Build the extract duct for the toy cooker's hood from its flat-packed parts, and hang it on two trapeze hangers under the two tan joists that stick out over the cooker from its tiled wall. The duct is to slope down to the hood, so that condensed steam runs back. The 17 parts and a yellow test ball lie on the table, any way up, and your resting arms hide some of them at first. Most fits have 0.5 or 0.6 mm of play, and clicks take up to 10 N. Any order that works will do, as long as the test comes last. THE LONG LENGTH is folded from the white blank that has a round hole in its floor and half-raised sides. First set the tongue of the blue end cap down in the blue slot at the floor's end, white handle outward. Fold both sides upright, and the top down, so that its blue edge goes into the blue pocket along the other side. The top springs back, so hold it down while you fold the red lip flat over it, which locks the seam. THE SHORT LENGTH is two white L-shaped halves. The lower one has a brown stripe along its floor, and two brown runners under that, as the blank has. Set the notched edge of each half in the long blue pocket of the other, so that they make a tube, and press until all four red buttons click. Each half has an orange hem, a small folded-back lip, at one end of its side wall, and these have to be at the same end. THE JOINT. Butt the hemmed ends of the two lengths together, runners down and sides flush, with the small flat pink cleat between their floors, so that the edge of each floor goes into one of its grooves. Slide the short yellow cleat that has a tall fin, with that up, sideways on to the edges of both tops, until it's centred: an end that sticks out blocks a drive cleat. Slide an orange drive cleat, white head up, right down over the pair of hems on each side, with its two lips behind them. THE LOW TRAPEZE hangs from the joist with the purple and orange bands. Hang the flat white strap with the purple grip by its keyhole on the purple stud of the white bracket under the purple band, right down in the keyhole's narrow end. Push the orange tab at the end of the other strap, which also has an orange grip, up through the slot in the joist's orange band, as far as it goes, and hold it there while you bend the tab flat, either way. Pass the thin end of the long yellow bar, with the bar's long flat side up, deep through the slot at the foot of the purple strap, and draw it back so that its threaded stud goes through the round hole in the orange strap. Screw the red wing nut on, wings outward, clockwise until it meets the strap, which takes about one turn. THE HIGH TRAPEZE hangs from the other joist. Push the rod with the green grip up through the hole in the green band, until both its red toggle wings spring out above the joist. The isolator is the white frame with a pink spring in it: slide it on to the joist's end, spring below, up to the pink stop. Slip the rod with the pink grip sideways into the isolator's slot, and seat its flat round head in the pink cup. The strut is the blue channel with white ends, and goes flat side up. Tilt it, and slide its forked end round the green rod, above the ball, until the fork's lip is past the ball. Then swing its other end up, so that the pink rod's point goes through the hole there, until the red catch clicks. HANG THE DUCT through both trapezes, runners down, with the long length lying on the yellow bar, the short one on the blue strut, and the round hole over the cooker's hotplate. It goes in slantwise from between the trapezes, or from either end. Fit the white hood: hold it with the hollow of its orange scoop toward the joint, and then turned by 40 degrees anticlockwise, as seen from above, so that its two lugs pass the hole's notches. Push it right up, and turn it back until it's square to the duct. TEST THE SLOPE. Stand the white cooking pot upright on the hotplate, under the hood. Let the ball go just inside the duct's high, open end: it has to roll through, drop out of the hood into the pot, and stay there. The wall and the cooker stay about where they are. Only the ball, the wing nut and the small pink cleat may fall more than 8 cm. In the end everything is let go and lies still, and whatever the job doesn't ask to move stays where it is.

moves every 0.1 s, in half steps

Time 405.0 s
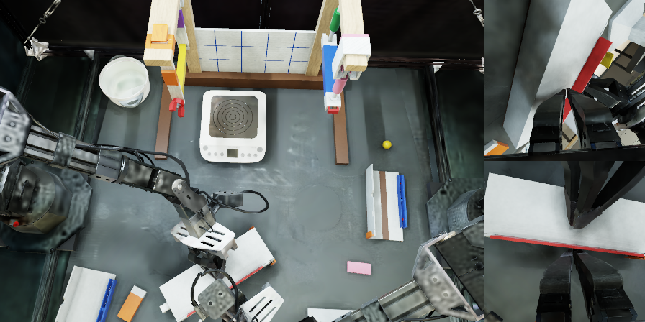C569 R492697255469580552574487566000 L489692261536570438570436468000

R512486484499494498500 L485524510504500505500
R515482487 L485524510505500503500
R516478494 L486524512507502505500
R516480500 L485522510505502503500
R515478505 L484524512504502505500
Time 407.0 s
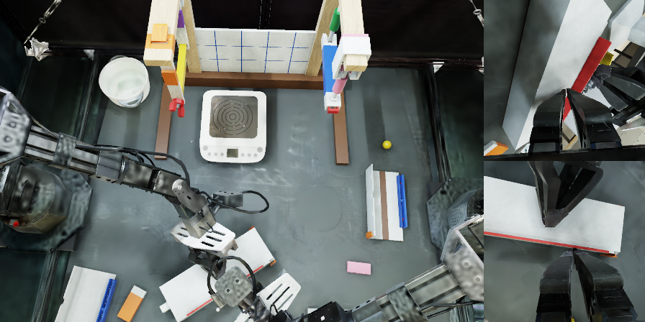C569 R500692260468580550572486568000 L489692261536570438570436468000

R493488519 L484524512504502505500
R491486523 L484524512504502505500
R490486528 L484524512505502506500
R490486528 L484524512505502506500
R493486525 L484524512505502506500
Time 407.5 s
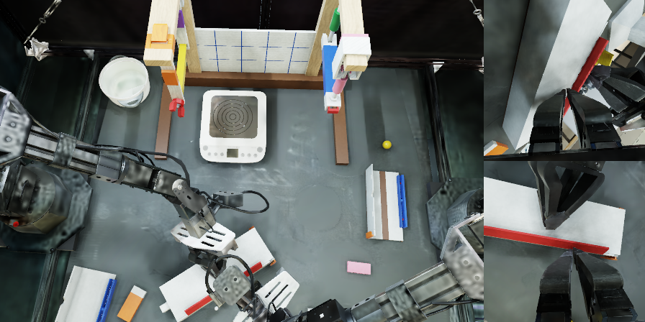C569 R499692260468581550571486569000 L489692261536570438570436468000

R491486526 L485524510505502503500
R494488521 L482524510504502505500
R494490521 L484524512505502506500
R494490518 L485524513505502506500
R499494511 L484524512505502506500
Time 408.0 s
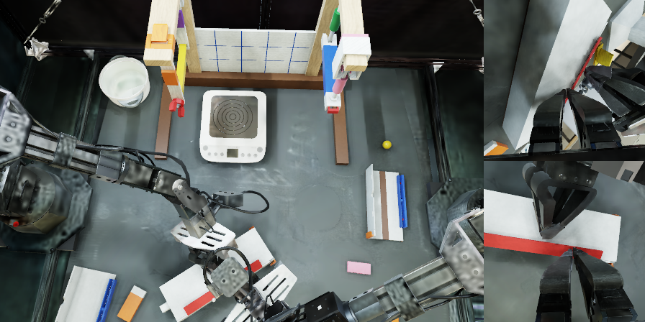C569 R498691263468580550573486567000 L489692261536570438570436468000

R498494501 L482526510505502506500
R502498496 L481526509505502506500
R502500493 L484526512505502506500
R502498493 L485524513505500503500
R502498493 L484526512505502506500
R502500493 L484524512504502505500
R502502496 L484524512505502506500
L482526513505502506500
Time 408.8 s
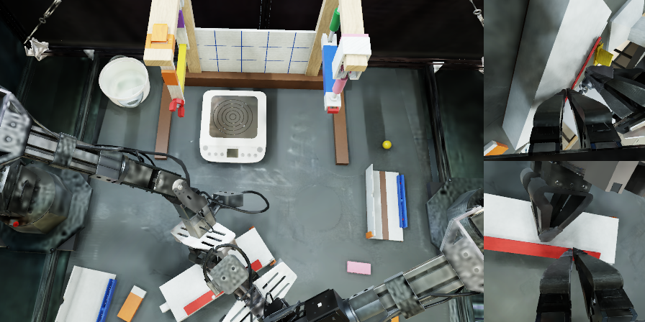C569 R498690264468580551573486567000 L489692261536570438570436468000

L482524510505502506500
L484524512504502505500
L484524512505502503500
R497502503 L484524512505502506500
R497504505 L484524512505502506500
R497506508 L484524512505500506500
R498512510 L482524510505502506500
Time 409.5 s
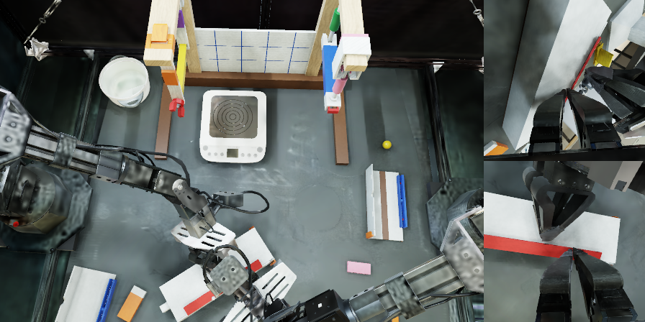C569 R498691263468580550572487568000 L489692261536570438570436468000

R498514507 L484524512505502506500
R500518506 L484526512505502506500
R501514504 L482526510507502505500
R502516506 L484524512505502503500
R501514507 L484524512505502503500
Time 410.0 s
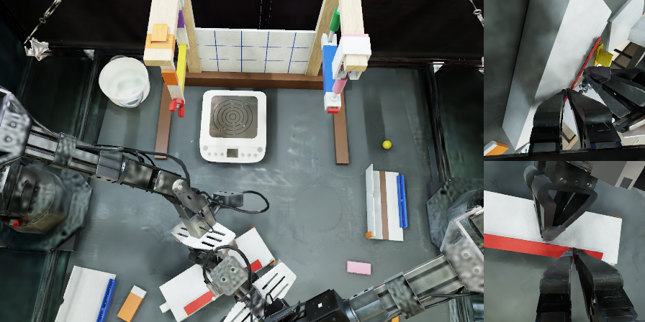C569 R498691263467580550572487568000 L489692260536570438570436468000

R501514507 L485524513505502503500
R501514507 L484524512505500506500
R501516507 L486524512505500506500
R502514506 L484524512505502506500
R502512506 L484524512507502505500
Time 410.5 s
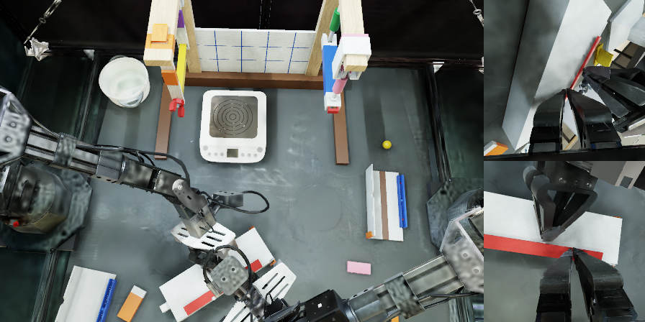C569 R497691264467580550572487568000 L489692260536570438570436468000

R501510504 L482526513505502506500
R503510503 L484524512505502506500
R502508506 L484524512505502506500
R503508503 L484524512507502505500
R501508504 L482526513505502506500
R503508503 L484524512505502503500
R503494500 L484524512504502505500
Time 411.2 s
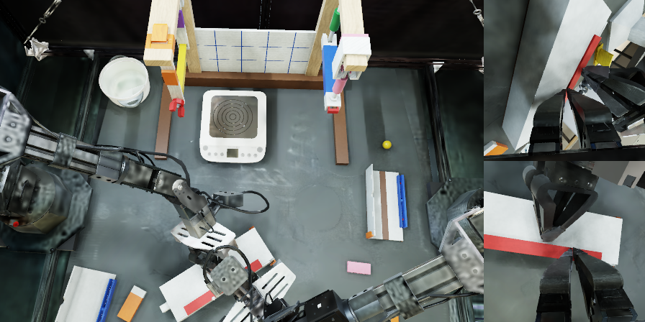C569 R497692264467580550572487568000 L489692260536570438570436468000

R499480498 L485524513504502505500
R502470493 L484524512504502505500
R504462486498498501500 L482524510504502505500
R500452479 L484524512507502505500
R499442472497498505500 L485522510505502503500
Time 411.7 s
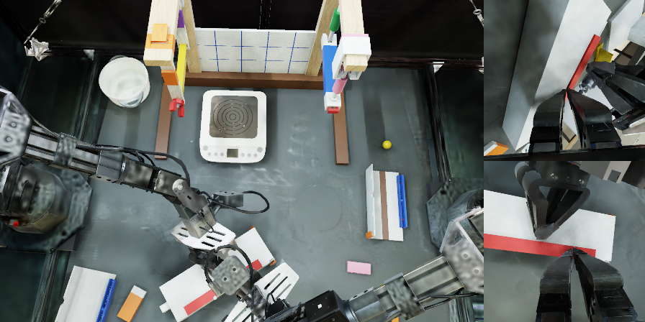C569 R500690264471580552573484567000 L489692260536570438570436468000

R498446473497498508500 L484524512505502506500
R493454480497496508500 L484524512505500506500
R491462487495496507500 L484524512505502506500
R491464489495498507500 L484524512505502506500
R491464489497498508500 L484524512507502505500
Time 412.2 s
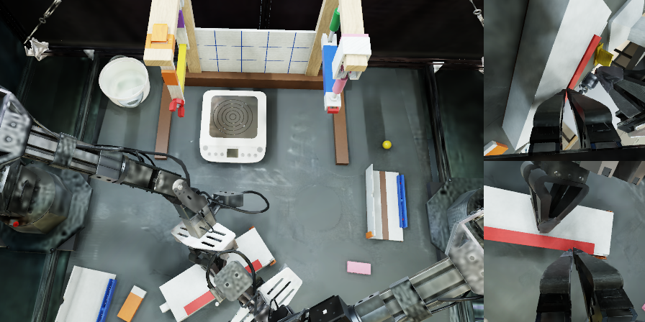C569 R500688262470581551572484567000 L489692260536570438570436468000

R489466488498498507500 L484524512507502505500
R492474491498498504500 L482524513505502506500
R495482494 L484524512504502505500
R497490497 L484526512505502506500
R497496497 L484524512504502505500
